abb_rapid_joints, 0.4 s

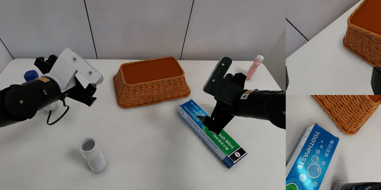R joints 17 80 -26 -3 -3 -45, 303 -205 140, 63 23 -74, 73 -49 47, 100. L joints -34 86 -30 -40 -26 58, 353 156 199, 86 -22 -46, -44 -78 -44, 84. Camera -8 -8 531, 65 -1 -76, 0 -100 1
T_ROB_R: MoveAbsJ [17.4,80.2,-26.0,-2.9,-2.5,-45.3], vmax, fine, tool0;
T_ROB_R: g_MoveTo 99.8;
T_ROB_L: MoveAbsJ [-34.2,85.8,-30.5,-39.6,-26.2,58.0], vmax, fine, tool0;
T_ROB_L: g_MoveTo 84.3;

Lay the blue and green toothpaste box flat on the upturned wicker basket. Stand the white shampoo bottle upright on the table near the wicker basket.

T_ROB_R: MoveAbsJ [12.2,77.1,-16.7,-23.2,-9.2,-14.4], vmax, fine, tool0;
T_ROB_R: g_MoveTo 100.2;
T_ROB_L: MoveAbsJ [-26.5,80.0,-23.2,-41.3,-28.7,45.3], vmax, fine, tool0;
T_ROB_L: g_MoveTo 76.8;
